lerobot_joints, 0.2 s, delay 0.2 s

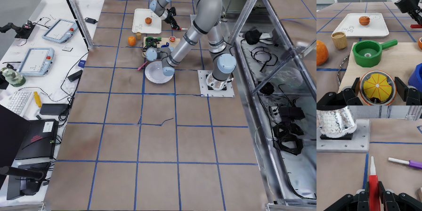R joints 94 -72 118 -89 -89 -179, 263 -222 47, -75 -4 -66, -5 100 0, 18. L joints -85 -119 -124 -33 35 -263, 494 63 50, 1 -83 -55, -100 -1 0, 66. Camera 462 1122 1000, -2 -48 -88, -100 -1 3
{"right_j1.pos": 93.8, "right_j2.pos": -71.6, "right_j3.pos": 118.1, "right_j4.pos": -89.1, "right_j5.pos": -89.2, "right_j6.pos": -178.6, "right_grip.pos": 23, "left_j1.pos": -85.2, "left_j2.pos": -119.0, "left_j3.pos": -124.2, "left_j4.pos": -32.5, "left_j5.pos": 34.9, "left_j6.pos": -262.5, "left_grip.pos": 80}

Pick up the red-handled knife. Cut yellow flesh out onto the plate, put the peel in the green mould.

{"right_j1.pos": 103.5, "right_j2.pos": -84.0, "right_j3.pos": 115.3, "right_j4.pos": -96.1, "right_j5.pos": -88.0, "right_j6.pos": -174.5, "right_grip.pos": 0, "left_j1.pos": -85.2, "left_j2.pos": -118.9, "left_j3.pos": -124.2, "left_j4.pos": -32.6, "left_j5.pos": 35.0, "left_j6.pos": -262.5, "left_grip.pos": 32}
